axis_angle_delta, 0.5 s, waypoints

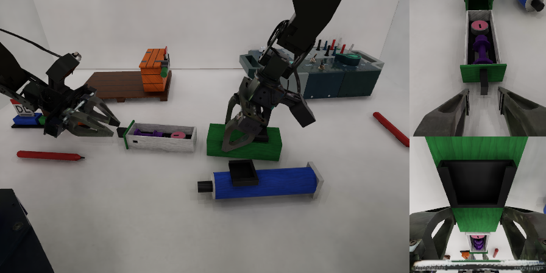R 283 -15 30, 6 42 -91, -99 14 0, 57. L 316 233 33, -10 -87 -48, -99 12 0, 29. Camera -111 29 324, 80 1 -60, 0 -100 -1

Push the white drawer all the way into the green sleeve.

right rotation: 0.34 -0.71 0.61 0.1; gripper: 4.5
left position: -0.3 -2.3 -1.2; rotation: 0.05 -0.50 -0.87 0.8; gripper: 2.9
